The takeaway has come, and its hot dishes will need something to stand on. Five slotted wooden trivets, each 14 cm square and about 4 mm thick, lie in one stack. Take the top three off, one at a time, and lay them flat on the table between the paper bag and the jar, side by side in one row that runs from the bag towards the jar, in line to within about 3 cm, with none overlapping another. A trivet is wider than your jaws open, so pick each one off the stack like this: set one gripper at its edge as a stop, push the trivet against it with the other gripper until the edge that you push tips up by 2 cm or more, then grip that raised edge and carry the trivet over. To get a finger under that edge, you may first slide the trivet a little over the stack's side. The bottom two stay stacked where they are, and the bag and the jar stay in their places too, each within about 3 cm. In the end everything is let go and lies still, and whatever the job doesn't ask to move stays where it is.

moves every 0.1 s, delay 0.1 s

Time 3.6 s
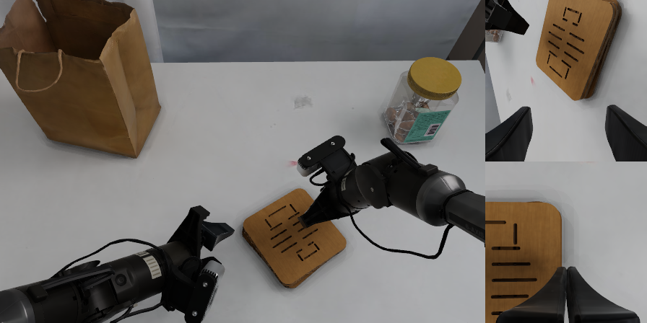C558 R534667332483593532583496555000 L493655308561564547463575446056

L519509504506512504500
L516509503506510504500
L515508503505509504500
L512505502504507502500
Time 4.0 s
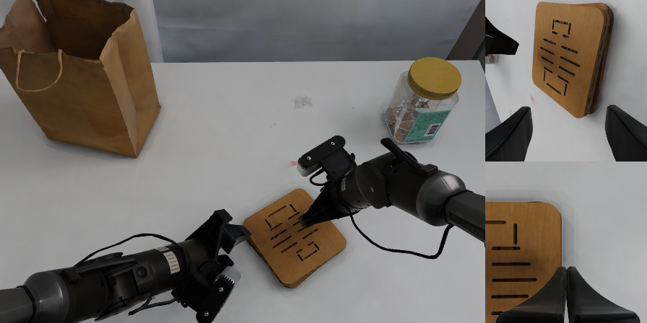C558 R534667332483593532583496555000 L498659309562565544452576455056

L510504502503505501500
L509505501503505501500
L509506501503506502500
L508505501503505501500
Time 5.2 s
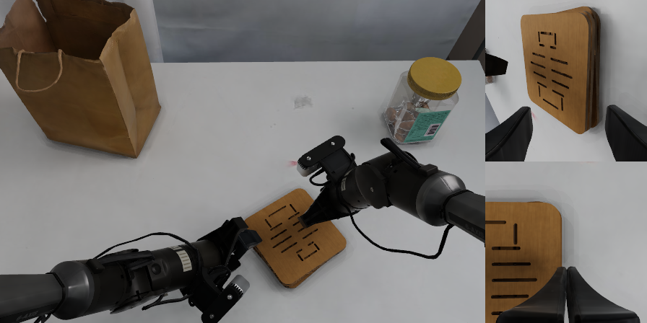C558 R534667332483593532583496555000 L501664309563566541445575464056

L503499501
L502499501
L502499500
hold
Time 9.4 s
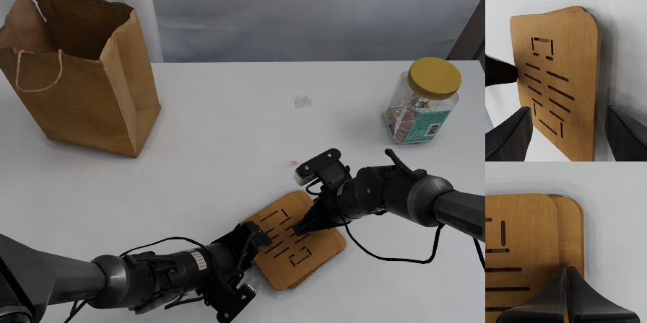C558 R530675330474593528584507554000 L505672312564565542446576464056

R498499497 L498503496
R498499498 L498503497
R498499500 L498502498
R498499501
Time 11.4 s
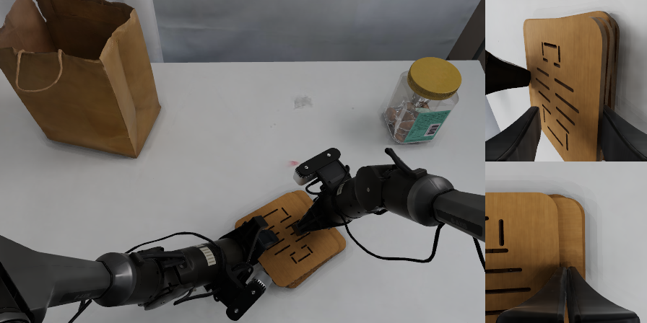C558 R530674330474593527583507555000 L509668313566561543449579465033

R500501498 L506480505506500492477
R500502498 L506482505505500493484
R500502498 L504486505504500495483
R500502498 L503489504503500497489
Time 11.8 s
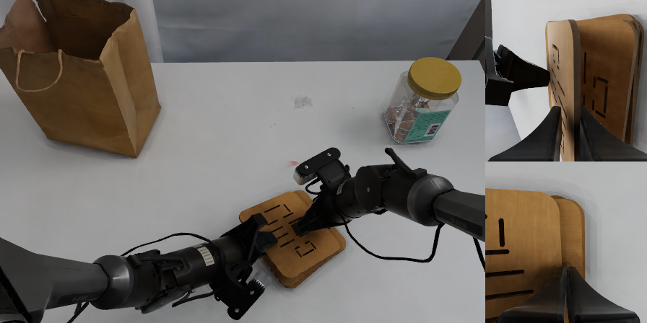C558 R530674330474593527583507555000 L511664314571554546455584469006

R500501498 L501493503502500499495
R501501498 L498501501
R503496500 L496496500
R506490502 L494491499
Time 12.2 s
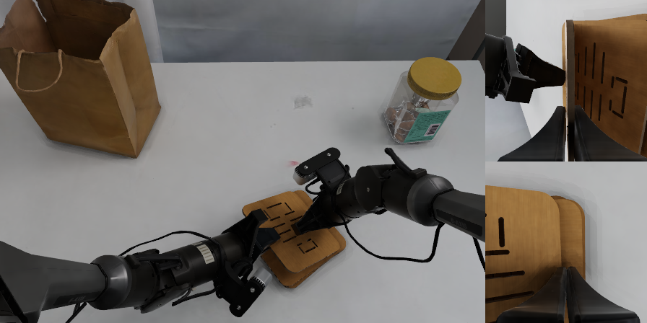C558 R530674330474593527583508555000 L512662315572552547457586470004

R512478503 L493483497
R517465505 L494476495
R514468508504500501500 L497479497
R509478510505500501500 L499486499
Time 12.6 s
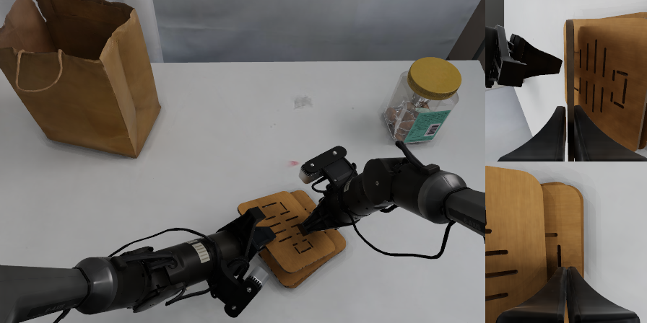C558 R533669328474594523583510554000 L510657313570554546455584470004

R505487509504500500500 L500492500
R503490509504500500500 L501493501
R503490509504500500500 L501493502
R503490510504500500500 L501493502
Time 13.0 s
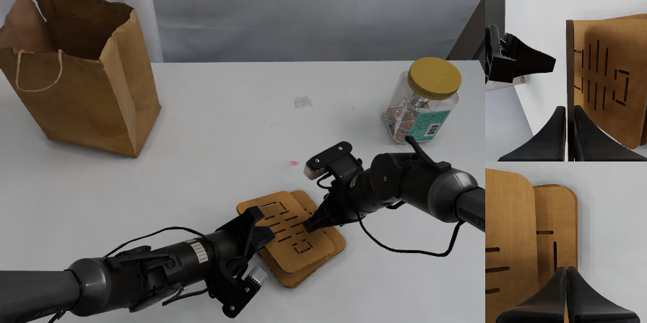C558 R533668328474594523583510555000 L509657313570554546455584470004

R503491508504500500500 L501494501
R502494505 L501496501
R501497503 L501497501
L501498501
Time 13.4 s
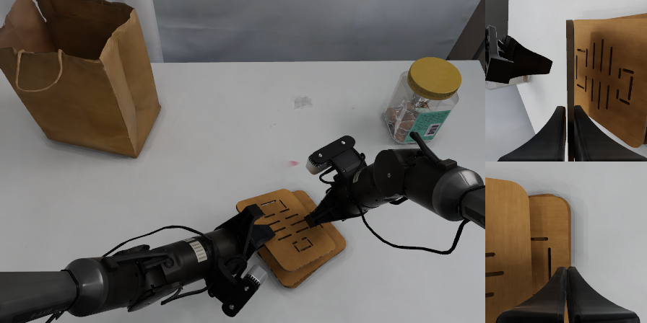C558 R534666330474593526583508555000 L509656313571554546455584470004

L501498501
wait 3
R503487493502500501500 L499497503499499499497
R507475485504500502500 L498496506498498499497
R509473481503500501500 L497496506498498499497
R512479471 L492495515496494500497
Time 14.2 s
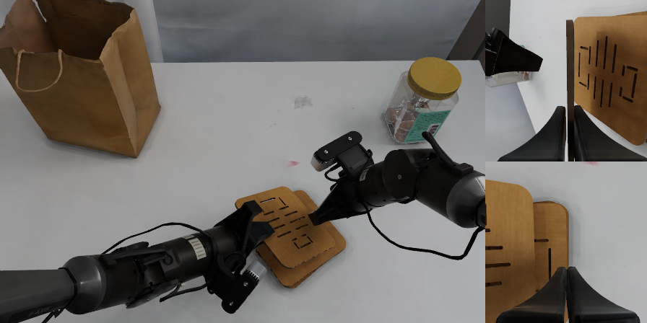C558 R535658328472591532583506556000 L509654315571553547457584468004

R515485463498500499500 L487493524494491500497
R512494470 L490494520495493500497
R507501481497501500500 L487496523494491501497
R504504490497502500500 L484498529493489502497
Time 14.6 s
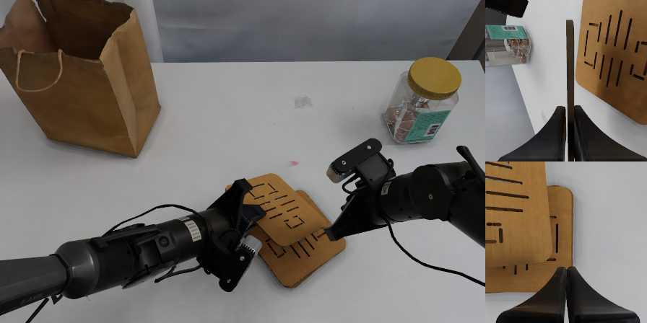C558 R539653321472590532582505557000 L505652322566556550460583460004

R502505493497501500500 L483498529493488502497
R501504494 L481500532493487503497
R501504495 L480504534493486504497
R501504495 L481506532493486504497
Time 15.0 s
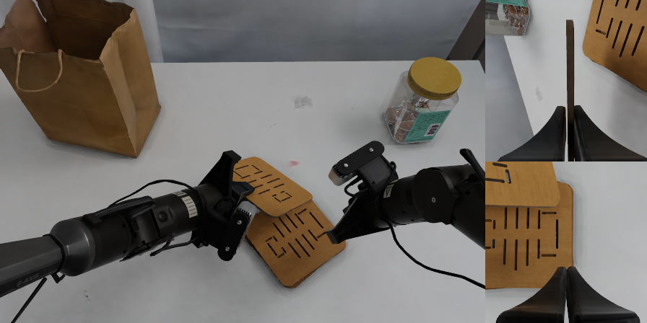C558 R539654320472591532582505557000 L500650333558560555466579449004

R500503496 L480508533494485505497
R500502498 L478509535494484505497
L480509531495485505497
L479509532496484505497
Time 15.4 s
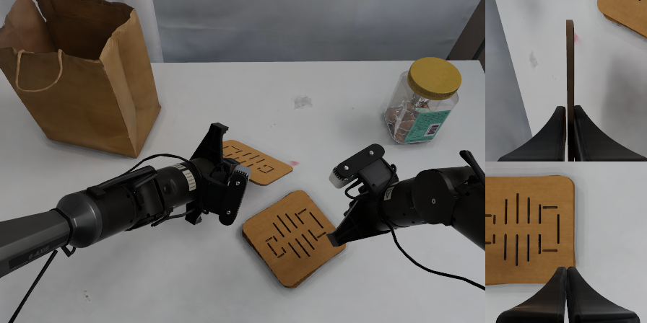C558 R539654319473591530582506556000 L494650344545565561473575440004

L479510534498483506497
L482510529499485505497
L480511531501484504497
L479511534502483504497
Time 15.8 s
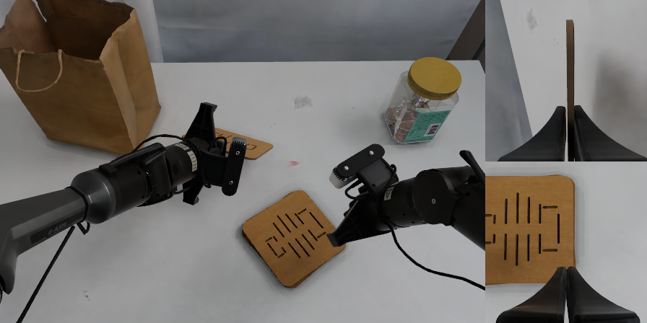C558 R539654319473591530582506556000 L488652355531568567480573435004

L481510530502485504497
L480510531503484504497
L478512534505482504497
L481510529504485504497
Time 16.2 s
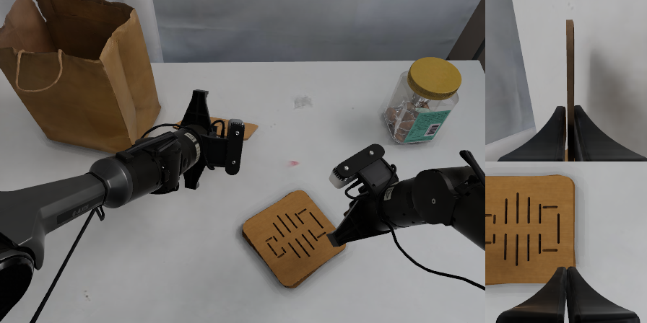C558 R539654319473591530582506556000 L483654365518565573489575435004

L480512531503487503497
L480514533503489502497
L482513527502491501497
L484515524501493502497
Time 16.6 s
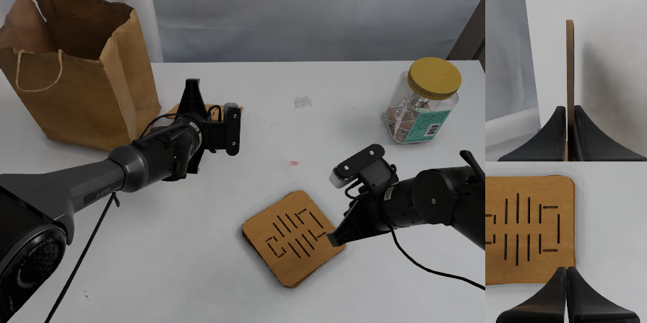C558 R539654319472591530582506556000 L478658375508563577496578437004

L487516523500495502497
L490516518500496502497
L492515512499497502497
L495510505499498502497
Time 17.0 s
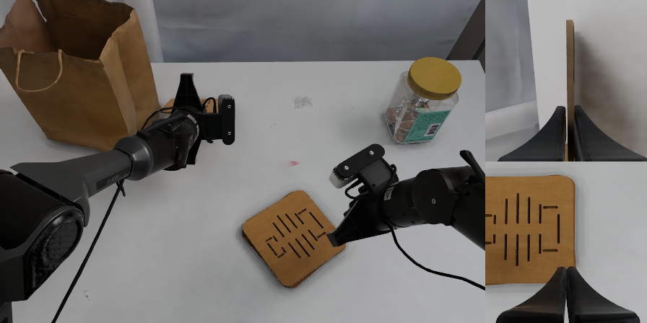C558 R539654319472591530582506556000 L475662381505563578499578437004

L496506503
L496504502500499502514
L496503502500499502508
L497507499499499502523
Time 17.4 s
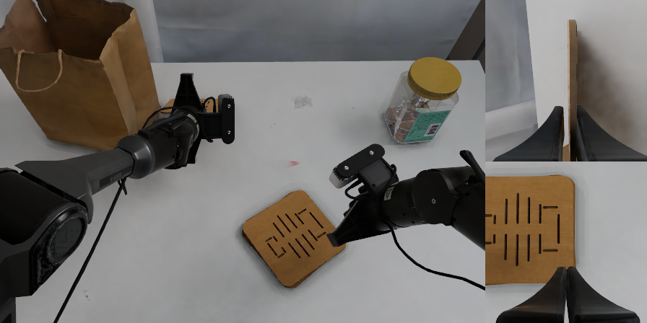C558 R539654319472591530582506556000 L475662382505563578499578437013

L497512497498499503518
L497518495497499503527
L496523494496499504519
L496528492494499505515
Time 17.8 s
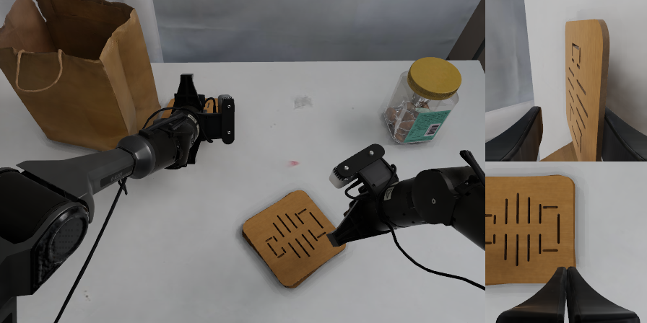C558 R539654319472591530582506556000 L475664382504564577499577436048

L496532489494500505507
L496530483493501506500
L497528477493500505500
L498521475494502505500
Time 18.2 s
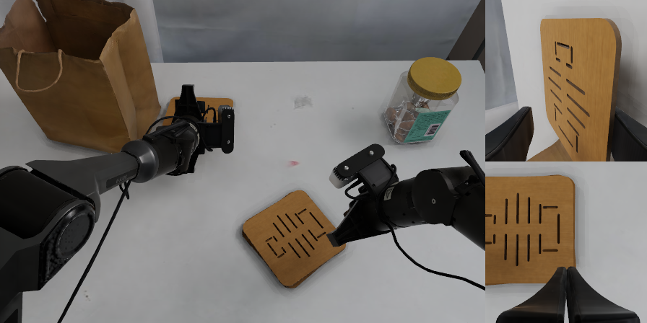C558 R539654319472591530582506556000 L474671379503568573495573432055

L499513474495502504500
L498500475497502504500
L499492476498502503500
L499494482499501502500
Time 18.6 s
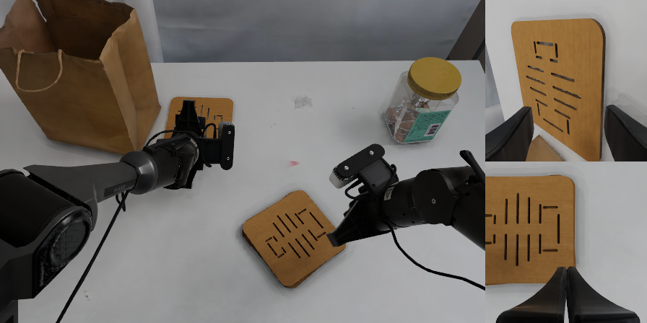C558 R539654319472591530582506556000 L474671372503570571492571430055

L498494485
L497494487500500502500
L497493487
L497494488500500502500
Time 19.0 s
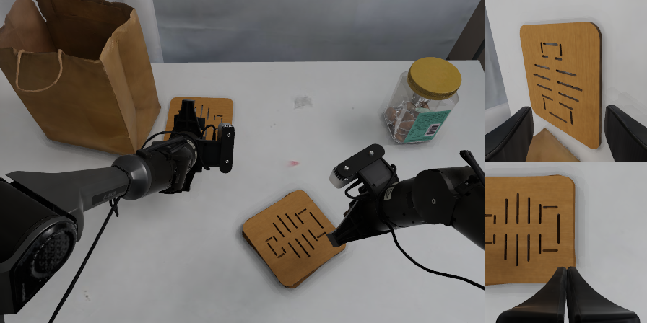C558 R539654319472591530582506556000 L475667368505570572491572431055

L497496490
L496498491500500502500
L496499491
L496499490
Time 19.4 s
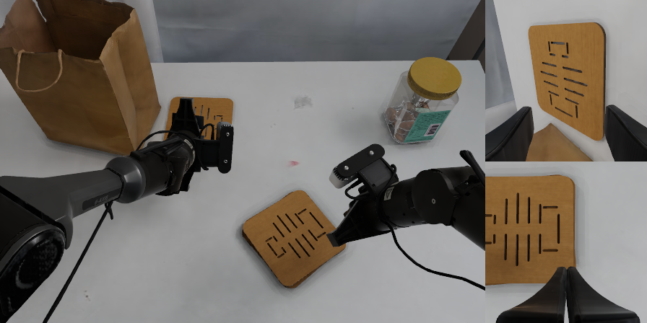C558 R539654319472591530582506556000 L475664367505569572492573432055

L497499491
L497501493
L497504494
L497506494
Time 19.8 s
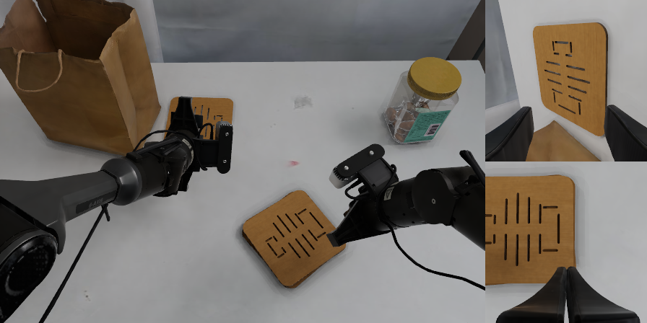C558 R539654319472591530582506556000 L475662366506568573491573432055

L497506494
L497506495
L496506495
L497505496
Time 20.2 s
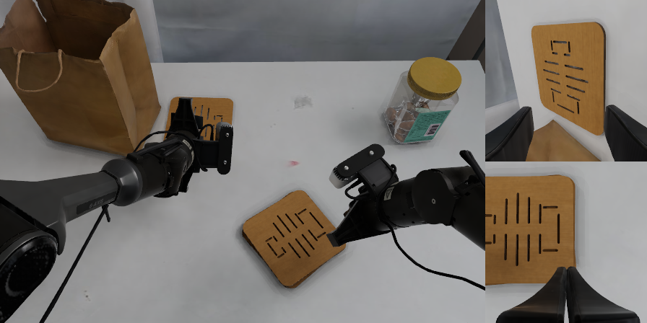C558 R539654319472591530582506556000 L474663366505569573491573432055

L498504497
L499502499
hold
hold
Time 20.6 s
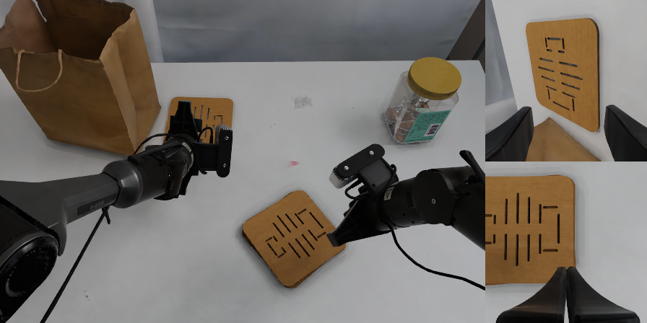C558 R539654319472591530582506556000 L474663365504569572490572431055

hold
R497503511502500499500 L503500495499502499500
R493507522503500497500 L505499491498504499500
R490514532504500495500 L511497482496509498500
R489519536504500494500 L518495474495513497500
R491517528504499495500 L518495476495513496500
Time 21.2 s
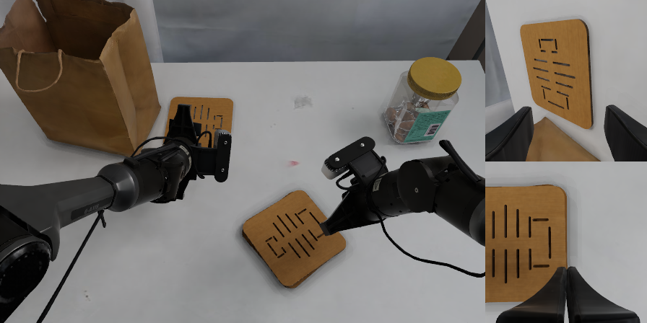C558 R537659327477592531584503555000 L475663360508572569486570430055

R492520520503498495500 L521495472496515495500
R492524515502497494500 L522495467496517495500
R493521512501498495500 L520495471497515495500
R495518508502498497500 L522494469498516495500
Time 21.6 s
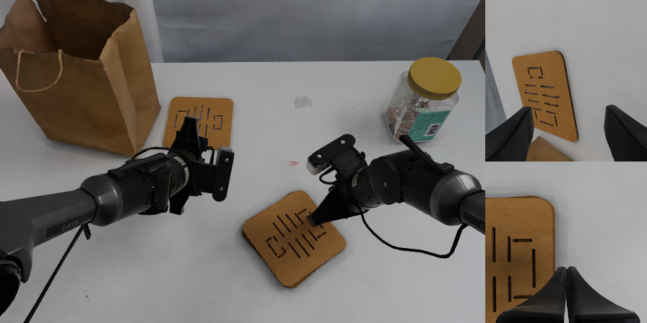C558 R536668332482594530583498555000 L480662350521574563477567429055

R496516505502498499500 L523494466498517494500
R496513504502498500500 L521495469499516495500
R497513501 L523495468500517494500
R498512499 L524495465501518494500
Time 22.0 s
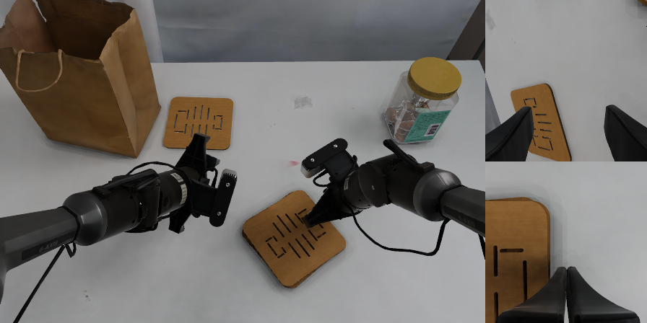C558 R536673334483593531583497555000 L485660340534574558469567432055

R498510498 L522496468501516494500
R497507498 L523497466503516494500
R497505499 L524497464505516494500
R498504499 L522497468506515494500
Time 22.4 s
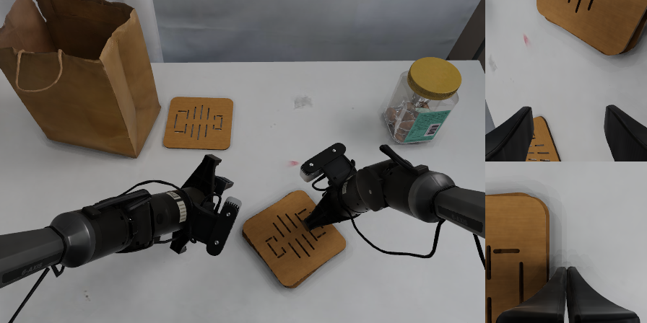C558 R536675334483593531583497555000 L492661328547573550459568439055

R498503498 L523498469506515494500
R498502498 L523500470507515495500
R497501498 L523500471507515496500
R497501498 L520503478506512497500
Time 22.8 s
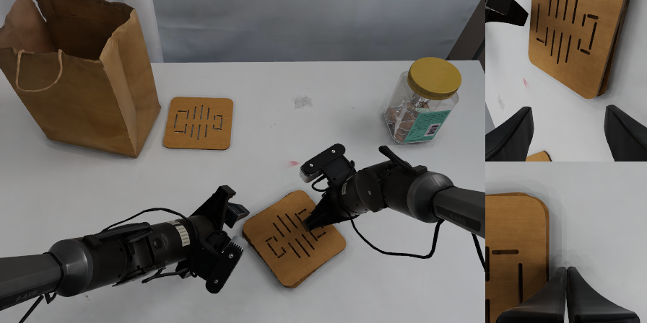C558 R536676334483593531583497556000 L498662317557569545452572451055

R497501498 L517505484505509497500
R498501498 L514507489504507498500
R499501499 L511509491503505499500
L509508493502504499500
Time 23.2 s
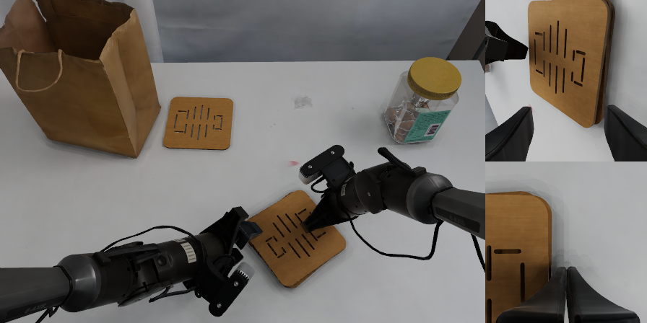C558 R535676334482593532582496556000 L502664312561566543448575459055

L508506494502503499500
L507507497502503499500
L506508498
L505508500501502500500
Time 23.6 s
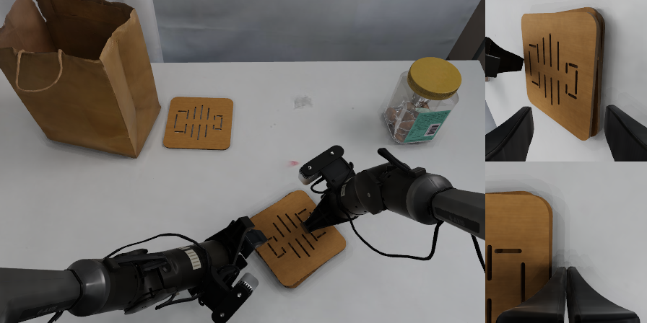C558 R535676334482593532582496557000 L503667310562566542446575462055

L505507500
L504504500
L504501501
L504499502
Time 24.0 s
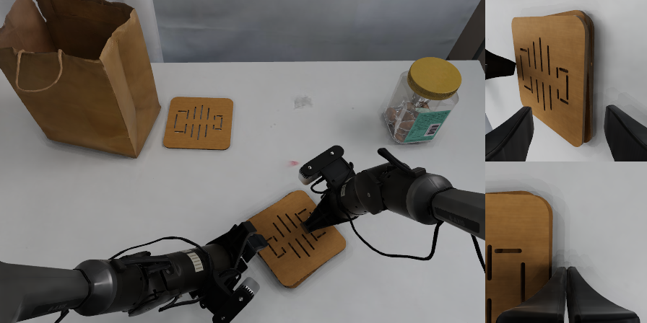C558 R535676334482593532582496557000 L503669310561567541444574462055

L504499502
L504499502
L503499501
L502498501
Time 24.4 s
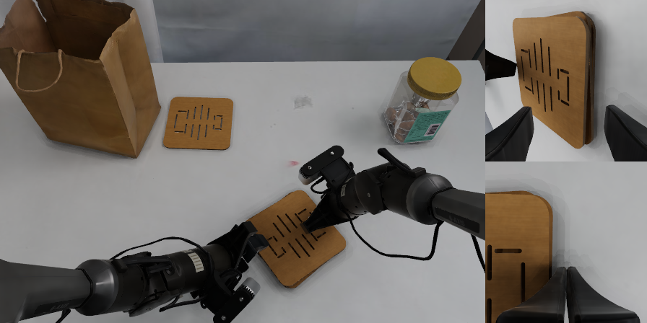C558 R535676334482593532582496557000 L504669310562567541445575462055

L502499501
hold
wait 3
R497500498500500501500 L501501500
R494500496499500503500 L500503500
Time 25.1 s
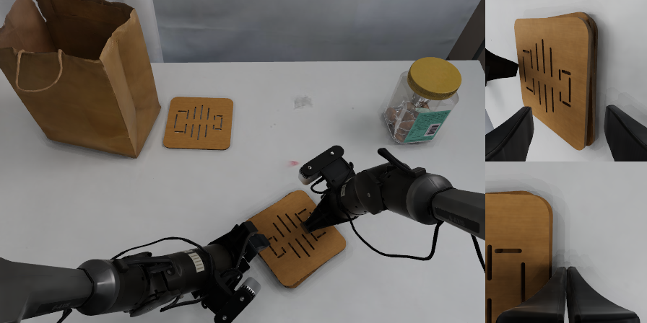C558 R535676333482593532582497557000 L504669310563566541445575462055

R491500494497500504500 L500506500
R490500494497500505500 L500508500
R492499495497500504500 L499507499
R493500494497500503500 L499507499
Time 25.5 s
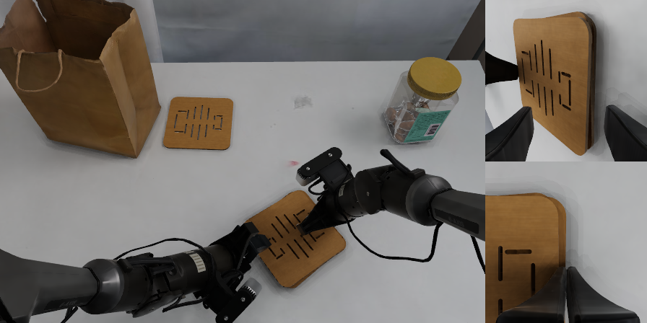C558 R532676332477593530583502556000 L505671310563566542446575463055

R493500494497500503500 L499508499
R493500493496500504500 L499509498
R493500493496499504500 L499508498
R494500493496499503500 L499507498
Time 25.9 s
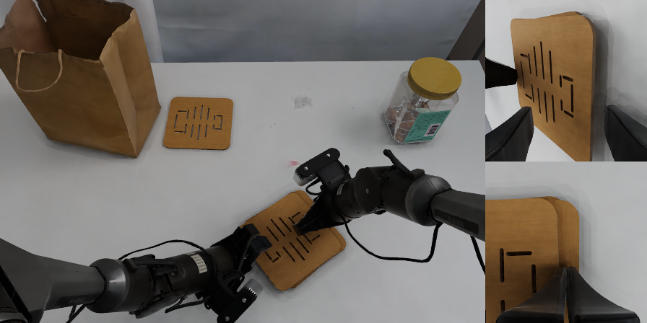C558 R530676331473592528582507556000 L505673311563565542446576463055

R496500495497500502500 L498505498
R498500496 L498503498
R500500497 L498502498
R500500498 L498503498
